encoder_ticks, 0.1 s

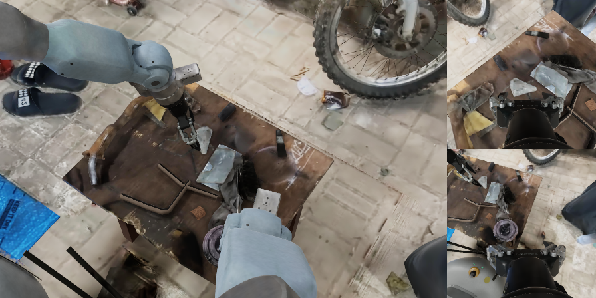R joints 95 52 -145 123 136 -20 12, 425 -249 158, 33 11 -94, 34 -94 0, 102. L joints -46 -77 116 -62 -116 34 14, 657 96 36, 22 -21 -95, -68 -73 0, 97. Camera 52 -421 1094, 47 33 -82, 59 -81 1
3123,2644,393,3452,3597,1816,2182,102,1524,1175,3367,1345,723,2439,2210,97

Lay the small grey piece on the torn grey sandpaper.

3123,2644,393,3452,3597,1816,2182,104,1525,1174,3369,1346,725,2438,2211,98
